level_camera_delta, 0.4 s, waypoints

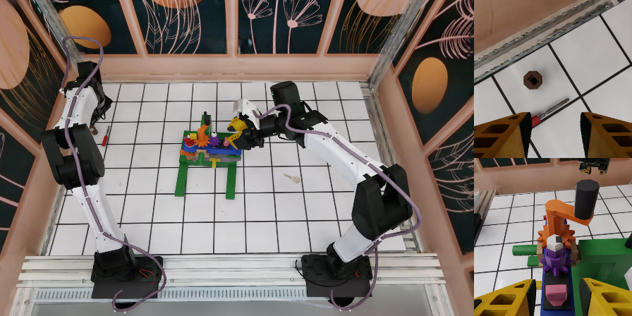R -11 713 481, -91 40 4, 6 4 100, 33. L -481 850 655, -41 86 32, 49 -9 87, 36. Camera 967, 1 87 49, 100 -1 0

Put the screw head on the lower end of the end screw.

R500500500500500500501 L485528487489492502501
